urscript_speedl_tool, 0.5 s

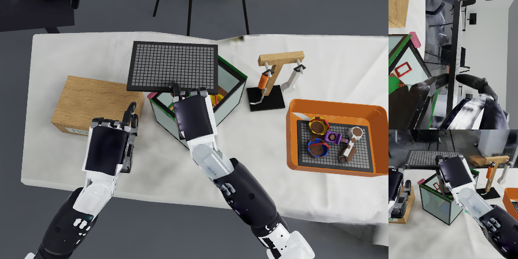R -44 553 322, -33 19 93, -4 -98 19, 6, tips 20 8 146, 12 43 143, 0 30 93, -13 21 91, -33 33 92. L -121 538 251, 50 21 84, 7 -98 20, 32, tips 19 11 148, 29 64 138, 28 31 78, 40 30 74, 52 31 72. Camera 770, 0 93 37, 100 0 0

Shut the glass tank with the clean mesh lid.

speedl(in_tool([0.000, 0.000, 0.000, 0.00, 0.00, 0.00]), a=5) # right
rq_move(255) # right
set_thumb([0.000, 0.000, 0.000]) # right
set_index([0.000, 0.000, 0.000]) # right
set_middle([0.000, 0.000, 0.000]) # right
set_ring([0.000, 0.000, 0.000]) # right
set_little([0.000, 0.000, 0.000]) # right
speedl(in_tool([0.003, 0.000, -0.011, 0.00, 0.00, 0.00]), a=5) # left
rq_move(148) # left
set_thumb([0.000, 0.000, 0.000]) # left
set_index([0.000, 0.000, 0.000]) # left
set_middle([0.000, 0.000, 0.000]) # left
set_ring([0.000, 0.000, 0.000]) # left
set_little([0.000, 0.000, 0.000]) # left
